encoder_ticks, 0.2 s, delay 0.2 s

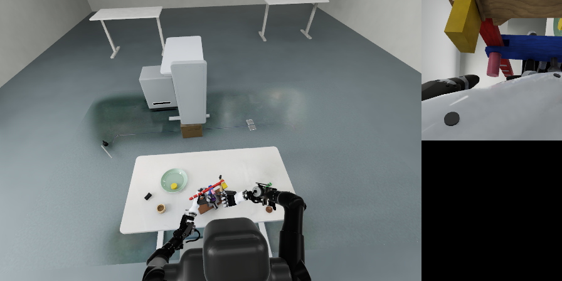R joints 93 -19 -48 71 78 26 -24, 418 -12 190, 34 92 20, 7 18 -98, 31, tips -27 116 186, -32 171 207, -38 125 157, -59 130 148, -79 136 140. L joints -19 0 -41 -57 54 19 -31, 455 36 144, 32 -91 28, 95 31 -7, 26, tips 10 117 196, 12 177 203, 23 127 151, 45 133 146, 66 138 140. Camera -45 34 1238, 65 -2 -76, -5 -100 -2
3104,1834,1505,2857,2936,2341,1780,31,-27,116,186,-32,171,207,-38,125,157,-59,130,148,-79,136,140,1831,2046,1580,1399,2668,2260,1698,26,10,117,196,12,177,203,23,127,151,45,133,146,66,138,140

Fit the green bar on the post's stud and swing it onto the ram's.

3103,1834,1505,2857,2936,2342,1780,37,-27,116,186,-32,170,207,-38,125,157,-59,130,148,-79,136,140,1830,2041,1579,1408,2667,2257,1688,23,10,116,196,12,177,203,23,127,151,45,133,146,66,138,140
